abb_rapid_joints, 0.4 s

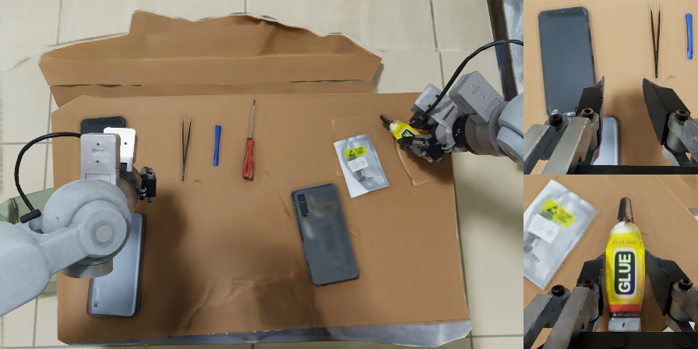R joints 19 28 -78 85 67 -27 -18, 549 -283 36, 37 35 -86, 69 -72 0, 32. L joints -25 -39 77 -111 -124 19 -53, 519 150 112, 49 -9 -87, -19 -98 0, 31. Camera 118 16 1211, 32 -4 -95, -14 -99 0
T_ROB_R: MoveAbsJ [18.7,28.4,-77.9,84.7,67.3,-26.9,-17.9], vmax, fine, tool0;
T_ROB_R: g_MoveTo 32.1;
T_ROB_L: MoveAbsJ [-25.3,-38.8,76.8,-111.2,-123.7,19.1,-52.5], vmax, fine, tool0;
T_ROB_L: g_MoveTo 30.7;

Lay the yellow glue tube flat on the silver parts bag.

T_ROB_R: MoveAbsJ [16.1,28.1,-74.1,94.5,81.0,-32.8,2.2], vmax, fine, tool0;
T_ROB_R: g_MoveTo 21.3;
T_ROB_L: g_MoveTo 30.6;
